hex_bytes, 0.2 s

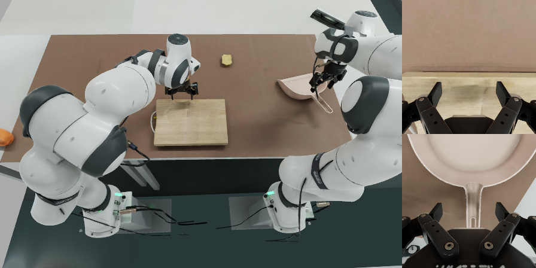R 570 803 618, 2 99 -16, 96 3 26, 88. L -71 860 600, -1 100 0, 100 1 2, 87. Camera 920, 2 90 43, 100 -2 0

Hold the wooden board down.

8077F78008088197FE0058058067F8800800800000
